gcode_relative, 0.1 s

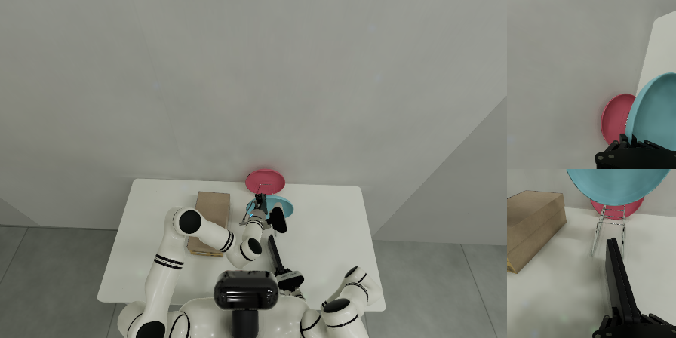R 253 -149 63, 73 18 -66, 24 -97 1, 20. L 460 -74 320, 83 -21 -51, -55 -27 -79, 4. Camera -83 -3 1300, 57 -3 -82, -2 -100 2

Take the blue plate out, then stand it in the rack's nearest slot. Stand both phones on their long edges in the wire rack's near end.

T1 G91 G1 X6.8 Y1.3 Z0.4 A0.0 B0.0 C0.0 S0.0
T2 G91 G1 X0.0 Y0.0 Z0.0 A0.0 B0.0 C0.0 S0.0
